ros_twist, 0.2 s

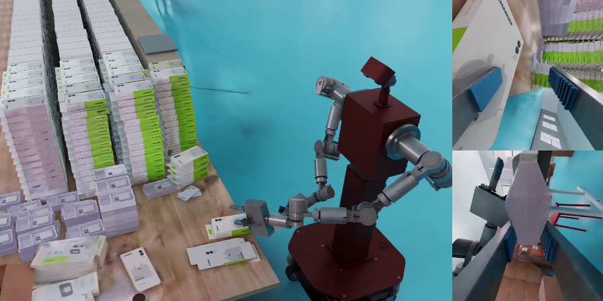R 449 48 -3, 91 40 12, 14 -2 -99, 27. L 631 19 74, 50 -78 -36, 19 -30 93, 63. Base. Head 0 54. Camera 1156 1297 1339, -29 -77 -56, -94 35 0

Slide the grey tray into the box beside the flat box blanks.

right_twist: {linear: {x: 0.026, y: -0.001, z: 0.032}, angular: {x: 0.04, y: 0.23, z: -0.01}}
right_gripper: {position: 0.022}
left_twist: {linear: {x: 0.000, y: 0.000, z: 0.000}, angular: {x: 0.00, y: 0.00, z: 0.00}}
left_gripper: {position: 0.064}
cmd_vel: {linear: {x: 0.000, y: 0.000}, angular: {z: 0.00}}
head: {pan: 0.00, tilt: 0.00}
